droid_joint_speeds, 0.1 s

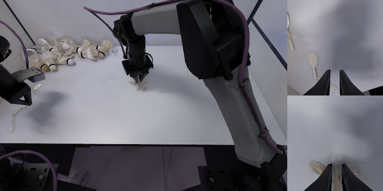R joints 39 139 112 -63 0 17, 363 -18 13, 0 1 -100, 37 -93 0, 13. L joints 12 88 48 -51 0 42, 229 358 51, 0 -1 -100, -49 -87 1, 13. Camera -51 -51 495, 57 2 -82, 1 -100 -1

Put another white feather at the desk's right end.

[-0.01, 0.03, 0.06, -0.05, -0.01, -0.02, 1.00, 0.00, 0.00, 0.00, 0.00, 0.00, 0.00, 0.85]
